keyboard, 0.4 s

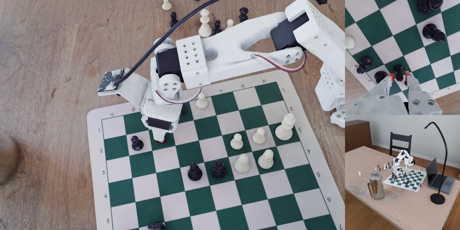R -67 473 217, -17 98 -4, -24 -8 -97, 17. Camera 511, -9 88 46, 99 11 0

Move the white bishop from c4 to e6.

> d58 r37 s20 i3 q23 z4
